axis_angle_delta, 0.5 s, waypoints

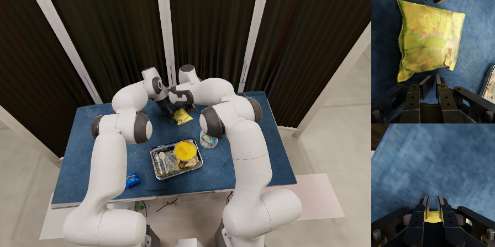R 702 -70 20, 0 0 -100, -83 -56 0, 16. L 633 38 18, -42 -29 -86, -71 -48 52, 8. Camera -155 -12 1101, 57 -2 -82, -8 -100 -3

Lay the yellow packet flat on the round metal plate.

right position: -0.9 1.1 0.1; rotation: 0.75 0.15 0.65 0.4
left position: 0.3 -0.8 0.0; rotation: -0.02 0.96 0.29 0.8; gripper: 0.8
